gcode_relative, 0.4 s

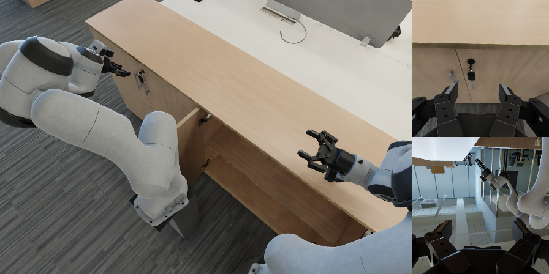R 389 -45 562, -20 97 12, -98 -21 1, 85. L 247 819 430, 65 -1 -76, -1 -100 0, 58. Camera -128 -54 1278, 37 33 -87, 67 -75 0

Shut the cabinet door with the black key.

T2 G91 G1 X-6.9 Y3.5 Z5.9 A0.0 B0.2 C0.2 S85.0
